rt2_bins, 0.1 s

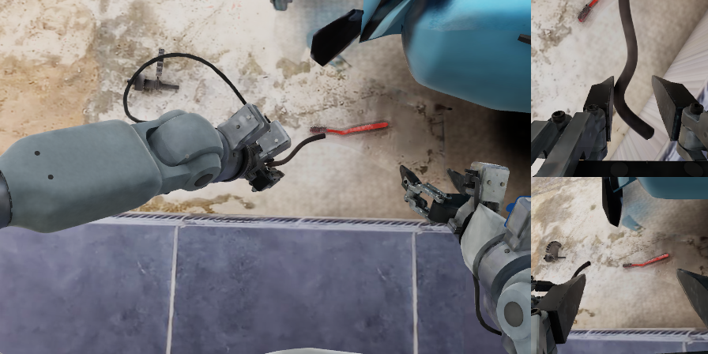R 381 -152 373, 67 33 -67, 12 -93 -33, 76. L 406 63 213, 20 -38 -90, -78 -62 9, 31. Camera 106 49 1338, 24 3 -97, 11 -99 0

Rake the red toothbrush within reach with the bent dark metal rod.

0 124 137 127 141 136 129 102 124 122 136 116 119 106 255
